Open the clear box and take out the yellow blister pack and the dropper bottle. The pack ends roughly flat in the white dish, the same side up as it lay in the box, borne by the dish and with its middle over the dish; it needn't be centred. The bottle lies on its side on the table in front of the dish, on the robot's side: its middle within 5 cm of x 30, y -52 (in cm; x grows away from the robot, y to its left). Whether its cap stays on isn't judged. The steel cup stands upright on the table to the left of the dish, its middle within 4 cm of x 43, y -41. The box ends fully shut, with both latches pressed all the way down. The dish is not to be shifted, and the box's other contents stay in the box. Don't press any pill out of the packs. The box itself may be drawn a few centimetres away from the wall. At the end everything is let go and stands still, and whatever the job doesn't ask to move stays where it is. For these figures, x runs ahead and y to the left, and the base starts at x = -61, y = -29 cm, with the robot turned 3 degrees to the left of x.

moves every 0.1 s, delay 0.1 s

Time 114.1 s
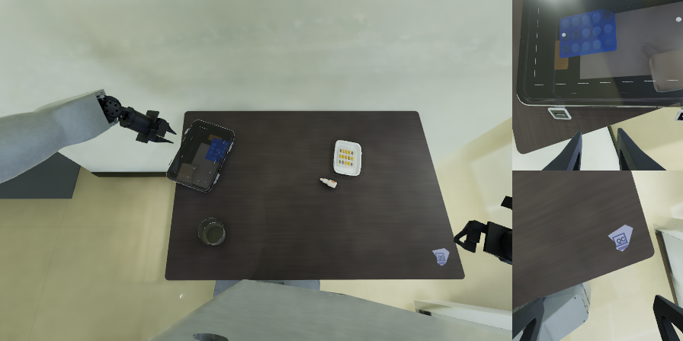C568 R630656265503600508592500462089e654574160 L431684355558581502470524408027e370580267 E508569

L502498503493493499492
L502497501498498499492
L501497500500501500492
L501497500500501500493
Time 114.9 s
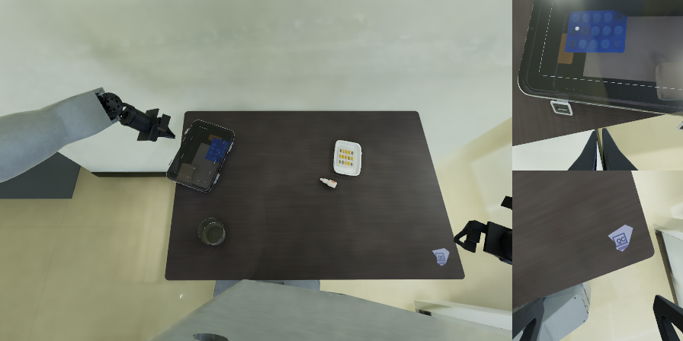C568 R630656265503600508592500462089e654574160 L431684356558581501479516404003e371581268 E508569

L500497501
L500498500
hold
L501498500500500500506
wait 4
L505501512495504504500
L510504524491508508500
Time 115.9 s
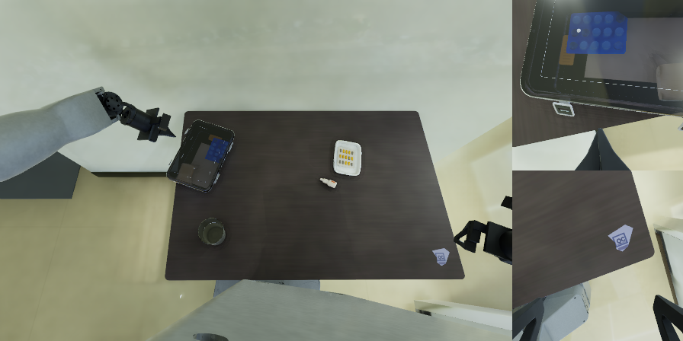C568 R630656266503600508592500462089e654574160 L431684356557582499477514404000e373582270 E508569

L518505535492509508500
L525504533493508506500
L518509518496505504500
L509515507
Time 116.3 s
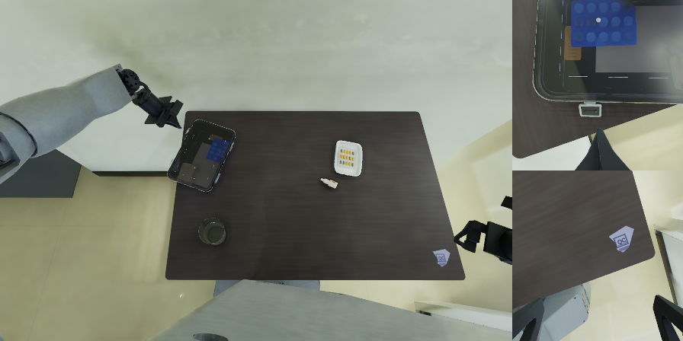C568 R628656266503600508593500462089e652575160 L433687366548586484467501406000e382588282 E508569

L501518497
L495519495
L501514494
L505510495
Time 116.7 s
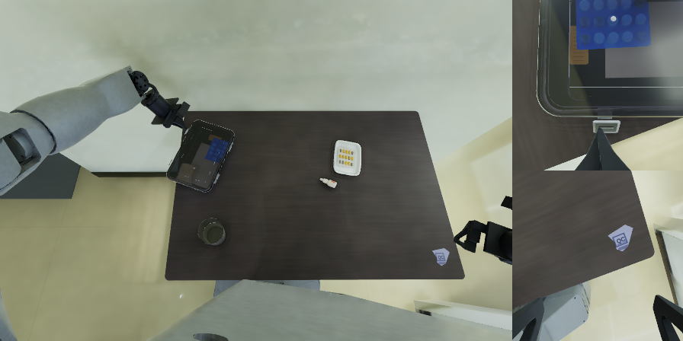C568 R630656266503600508592500462089e654574160 L437691367547587483466500406000e389590285 E508569

L508507496
L508507496
L506507495
L506508494
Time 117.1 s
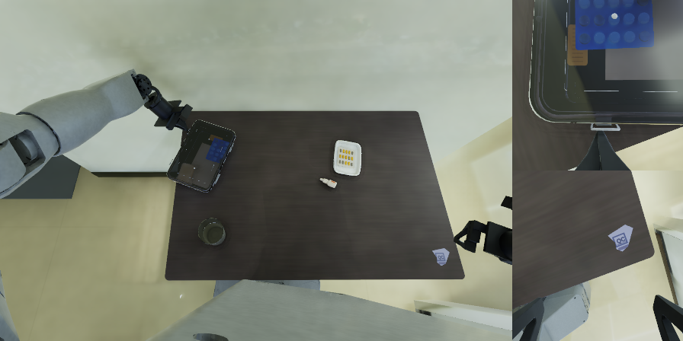C568 R630656266503600508592500462089e654574160 L439693367547587483466500406000e390591285 E508569

L504506494
L504504495
L491495499
L480487502
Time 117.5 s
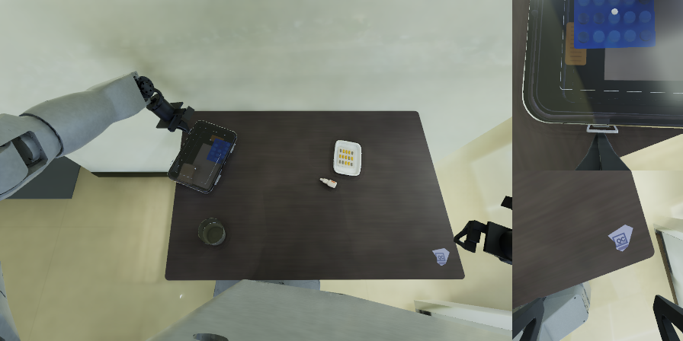C568 R630656266503600508592500462089e654574160 L440694366547587483466500406000e390591285 E508569

L477486489
L477486476
L478490467e468488470
L480494462e470490469
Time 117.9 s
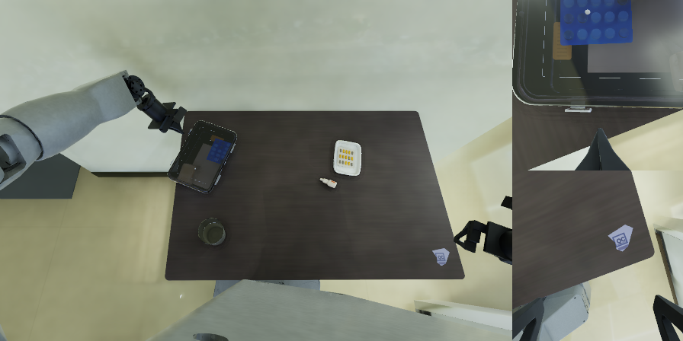C568 R630656265503600508592500462089e654574160 L435689361547587483465501406000e383587280 E508569

L482498458
L484499457
L484498461
L483497462
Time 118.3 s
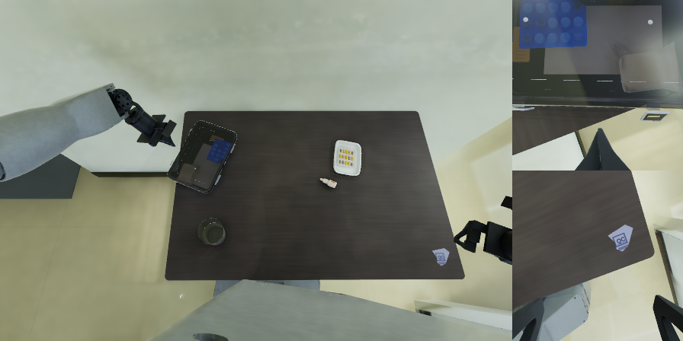C568 R630656265503600508592500462089e654574160 L430687347547586483465500406000e373583270 E508569

L485498468
L490507480
L496514492
L504517497
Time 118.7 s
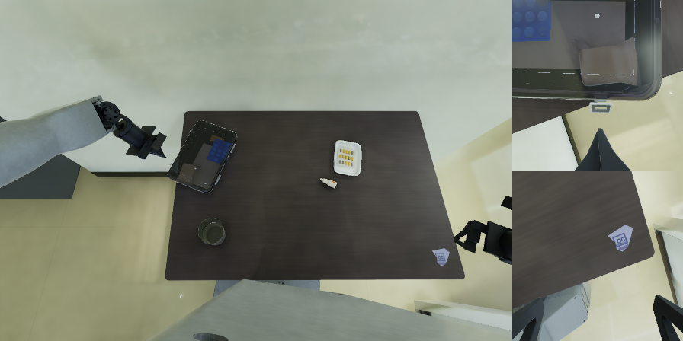C568 R630656266503600508592500462089e654574160 L425687338546587483466500406000e368579263 E508569

L507517495
L507513495
L505509495
L505507495
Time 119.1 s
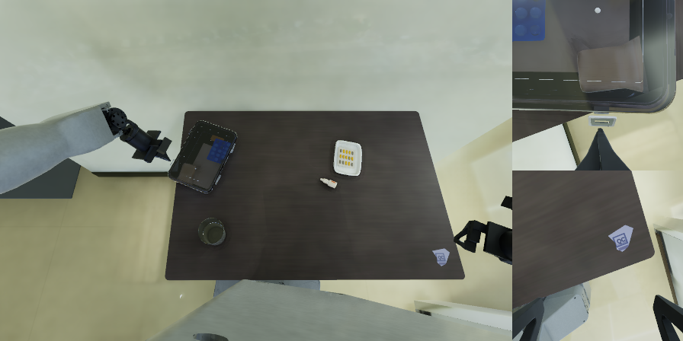C568 R630656265503600508592500462089e654574160 L427692337547587483466500406000e369582264 E508569

L505507496
L506507495
L507508495
L504506495
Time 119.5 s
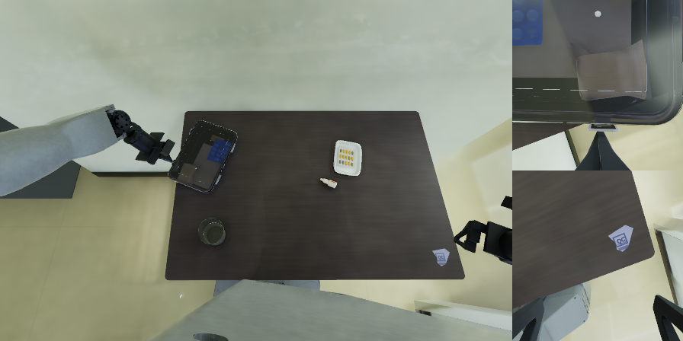C568 R630656265503600508592500462089e654574160 L429694337547587483466500406000e370583265 E508569

L502503496
L490494501
L479485507
L479478517497500493500e501499501
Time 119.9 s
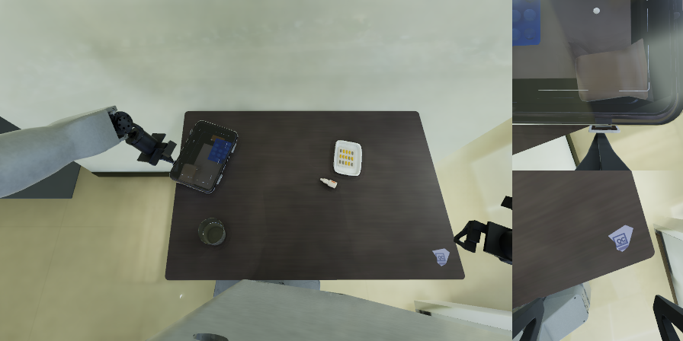C568 R630656265503600508592500462089e654574160 L430694336547586482465499406000e371583265 E508569

L481472529495499486500e508506508
L487475534495498483500
L494481528493500483500
L502490517496501490500
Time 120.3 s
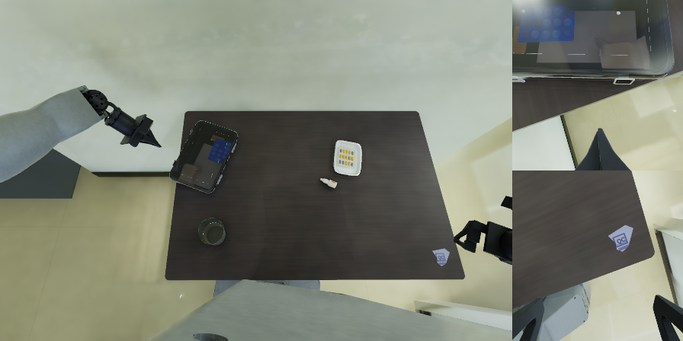C568 R630656265503600508592500462089e654574160 L421683347562575477466499406000e373584268 E508569

L504498510
L505499502
L499499500
L497499500
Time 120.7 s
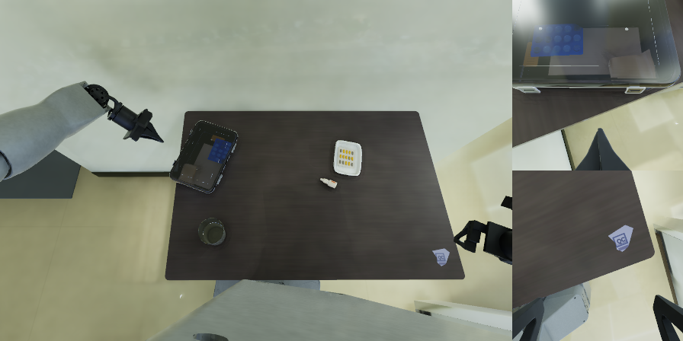C568 R630656265503600508592500462089e654574160 L424682350566570474464499407000e376587271 E508569

L497499500
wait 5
L507493488501500503517
L514487477502501505517
L518480469503502506512
L509489478501501504500
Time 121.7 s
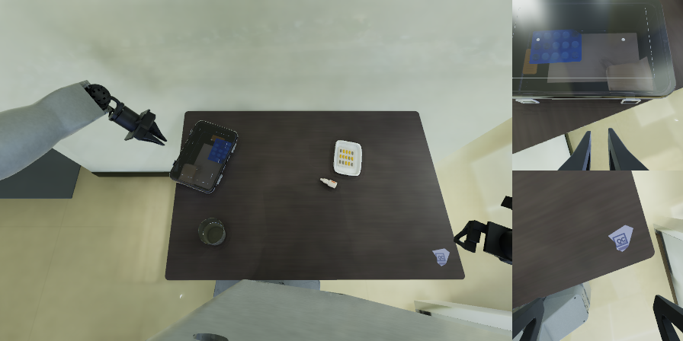C568 R630656265503600508592500462089e654574160 L427678346563574476464500407014e372583268 E508569

L509489477501501504518
L513488475502501506518
L523483467502503506511
L513488478501502504500
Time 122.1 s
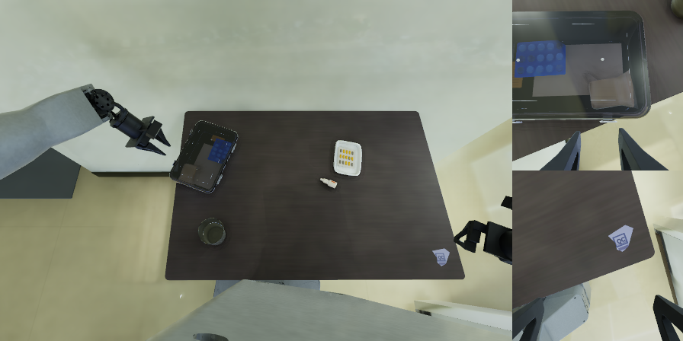C568 R630656265503600508592500462089e654574160 L432674337557579478463500407031e366577262 E508569

L510488479502501504518
L513487476503501506518
L520482467502502506511
L513488478501501504500
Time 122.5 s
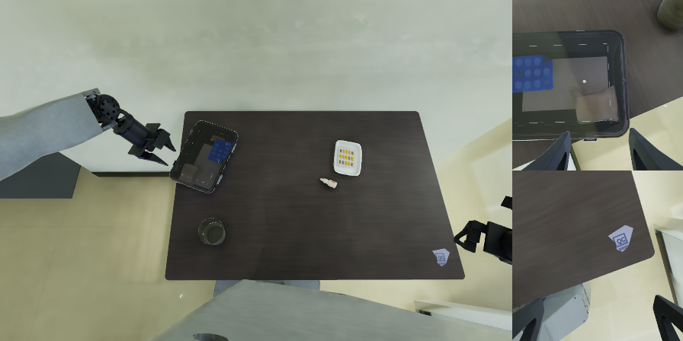C568 R630656265503600508592500462089e654574160 L437669328550584479462500408048e362571257 E508569

L512489479501501504518
L513488476502501506518
L520482468502502506511
L514487478502502504500
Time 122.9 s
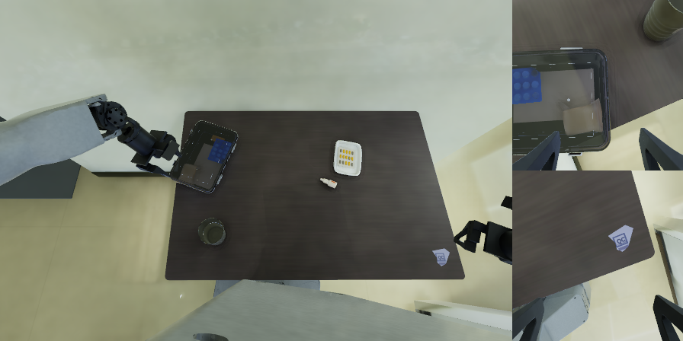C568 R630656265503600508592500462089e654574160 L442664320543588481460500408065e359567253 E508569

L513489479502501504519
L515490476503501506518
L521486467502502506511
L515490478501502503500
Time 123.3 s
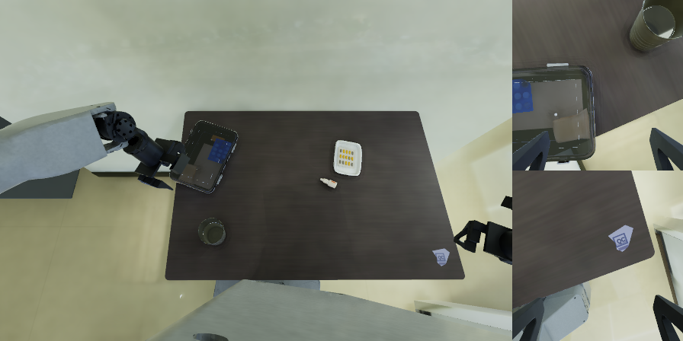C568 R630656265503600508592500462089e654574160 L448660311536592484459500409082e358564251 E508569

L515495479501501503507
L515499474502500505507
L523498464502501505505
L517498474
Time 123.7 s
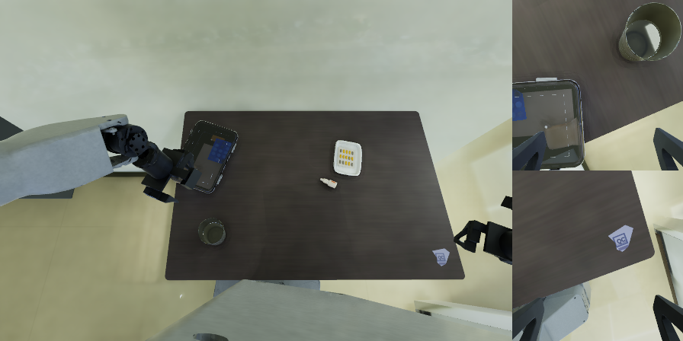C568 R630656265503600508592500462089e654574160 L453659302529595486459500409088e357564250 E508569

L515502477501501502500
L518506475502500503500
L523507468501501503500e505517500
L519505473e504515500
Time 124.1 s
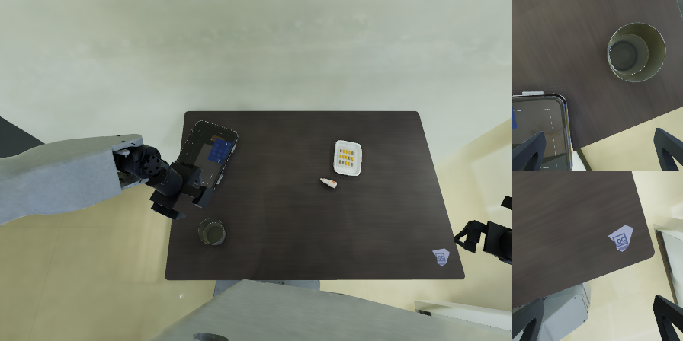C568 R630656265503600508592500462089e654574160 L458660293524596489458500409088e358566249 E508569

L514506477500501502500
L512507476
L513504480499500501500
L512502486500500501500
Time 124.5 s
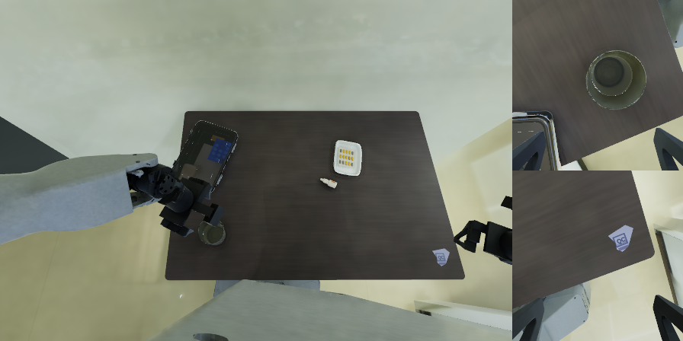C568 R630656265503600508592500462089e654574160 L463663285521597489458499409088e359570249 E508569

L510501489
L509501489500501501500
L507501491
L508500491
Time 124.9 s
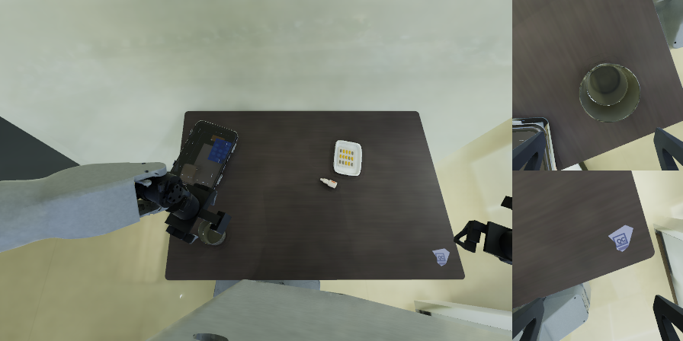C568 R630656265503600508592500462089e654574160 L466664282519598490458499409088e360573250 E508569

L507500490500500500500
L506501490
L505500493
L504499496
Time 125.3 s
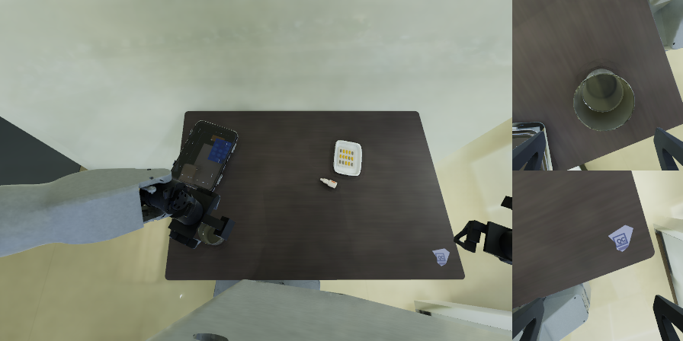C568 R630656265503600508592500462089e654574160 L467665280519598490458499409088e361574251 E508569

L502498498
L502498498
L502498498
hold
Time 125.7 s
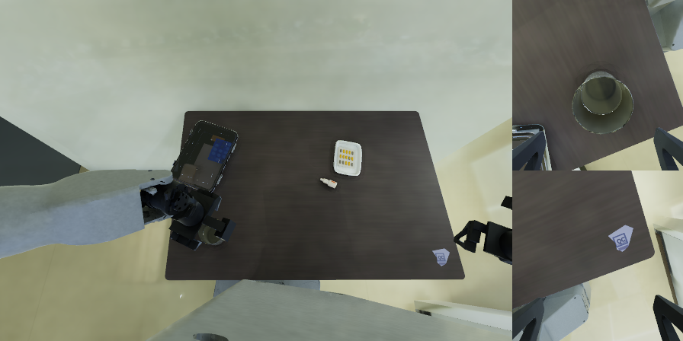C568 R630656265503600508592500462089e654574160 L468665279519598490458499409088e361575251 E508569

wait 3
L501513498
L502528496
L503536492
L502532493
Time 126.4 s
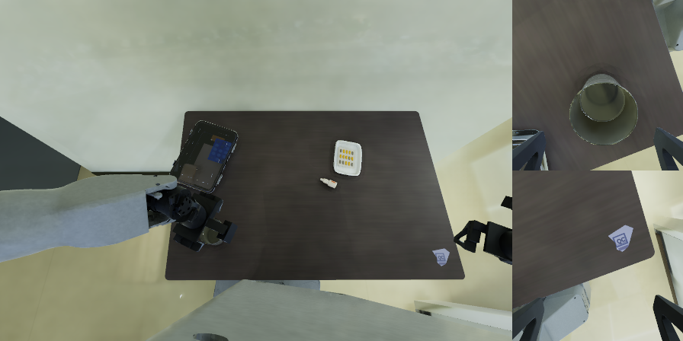C568 R630656265503600508592500462089e654574160 L468671278519598491458500409088e362578251 E508569

L502525498
L500518501
L499515501
L500513500
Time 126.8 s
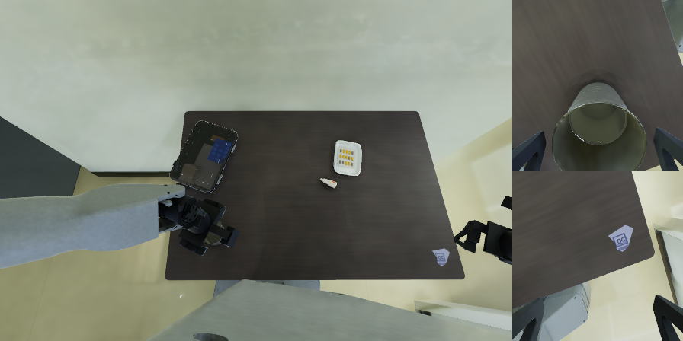C568 R630656265503600508592500462089e654574160 L469681277519598490458499409088e364583251 E508569

L499512500
L500509499
L500508500
L500506500
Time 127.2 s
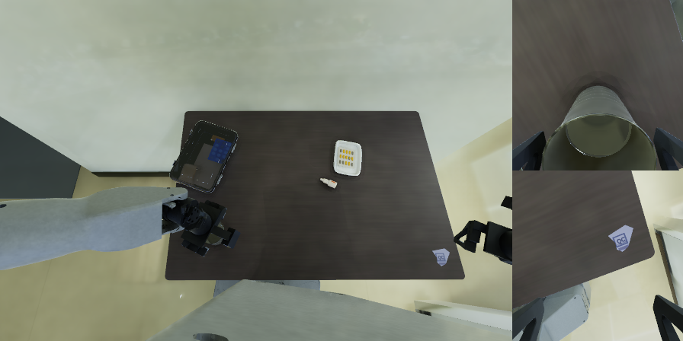C568 R630656265503600508592500462089e654574160 L469685277519598490458499409088e365585251 E508569

L499506500
L499507500
L499507500e502505496
L500504500500501500495e501504496
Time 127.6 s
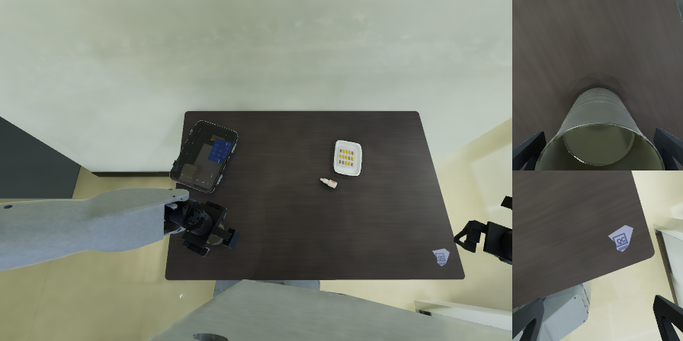C568 R630656265503600508592500462089e654574160 L469688277519598491458500409088e366586251 E508569

L500501498500501500495
L499500497499500501490
L499499501500500500490
L499499501500500500490
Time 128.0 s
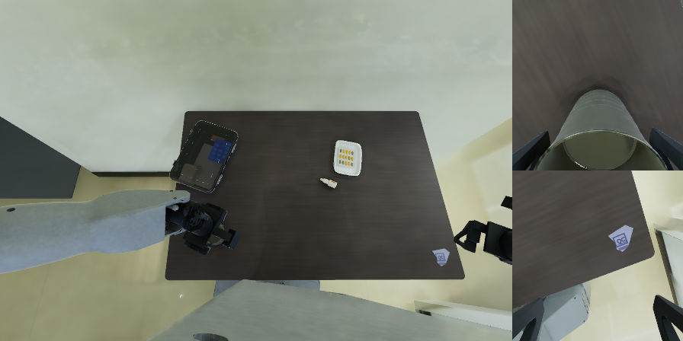C568 R630656265503600508592500462089e654574160 L469689277519598491457500410078e366588250 E508569

L499499501500500500490
L499499500500500500490
L499499500500500500490
L499499500500500500495
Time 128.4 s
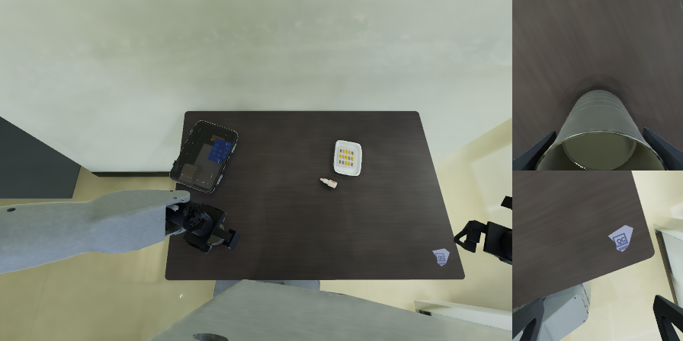C568 R630656265503600508592500462089e654574160 L469689277519598491457500410069e366588250 E508569

L500499500500500500495
L500499500500500500495
L500499500500500500505
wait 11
L500491500
L500484500
L511473512
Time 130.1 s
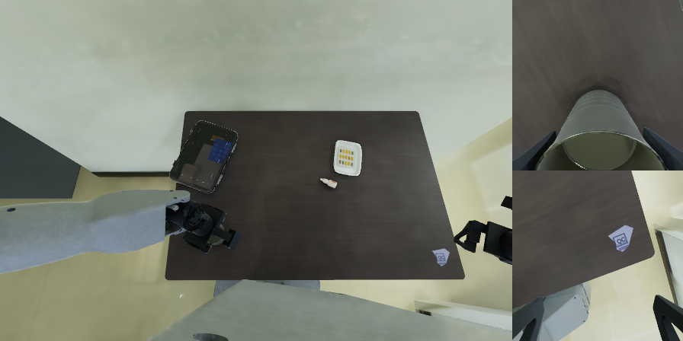C568 R630656265503600508592500462089e654574160 L469688277519598491457500410069e366588251 E508569

L522463524
L531469538503500498500
L536479538503501497500
L533489530
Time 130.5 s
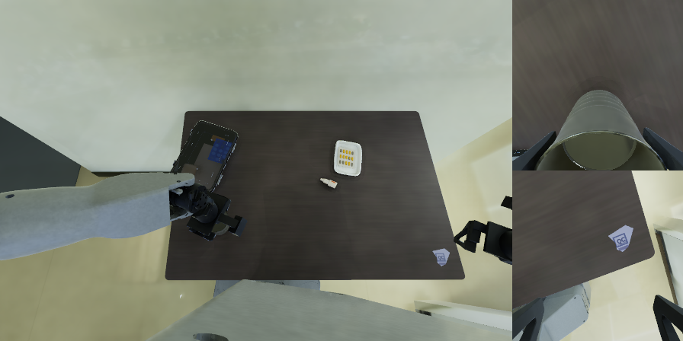C568 R630656265503600508592500462089e654574160 L474680285518598491458499409069e369588255 E508569

L531493529
L531494531e525520520
L532493533e526520519
L532494531
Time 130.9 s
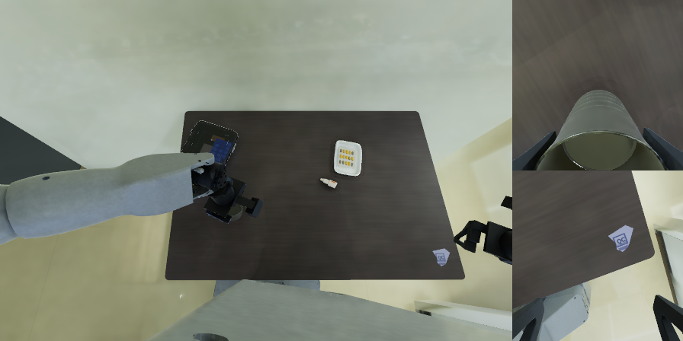C568 R630656265503600508592500462089e654574160 L484679297518598490458498409069e377596264 E508569

L531495528
L531493530
L532491534
L532491533
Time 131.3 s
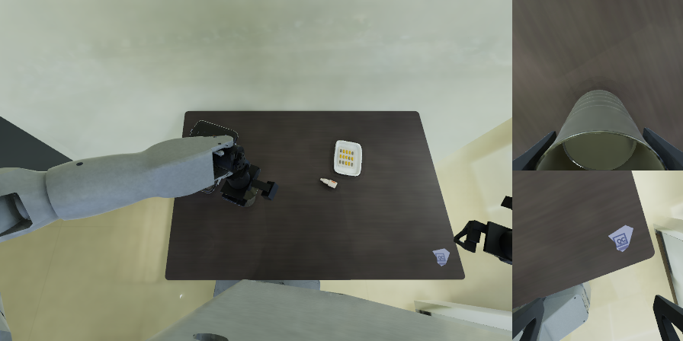C568 R630656265503600508592500462089e654574160 L494680307518598489458498409069e387602271 E508569

L532491533
L532491533
L532491533e531510518
L532491533e532509518
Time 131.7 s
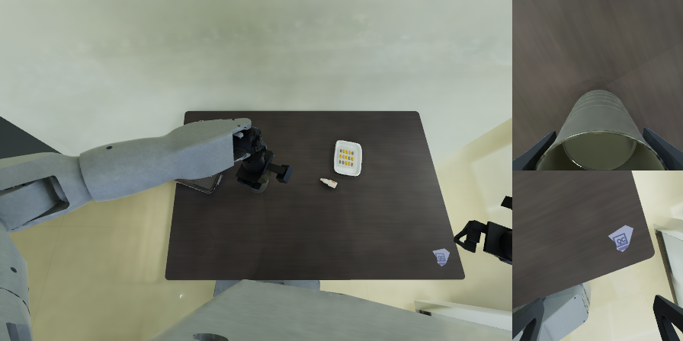C568 R630656265503600508592500462089e654574160 L503680319518598489458497409069e398606279 E508569

L533492531
L532492528
L532491530
L532490532
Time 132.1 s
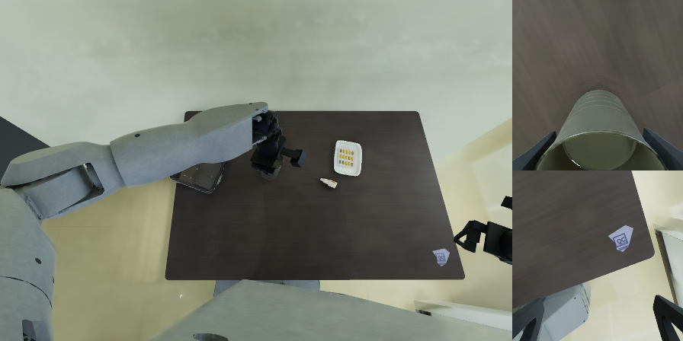C568 R630656265503600508592500462089e654574160 L513681330518598490458498409069e409609285 E508569

L532490532
L532490531
L532493531
L532495530
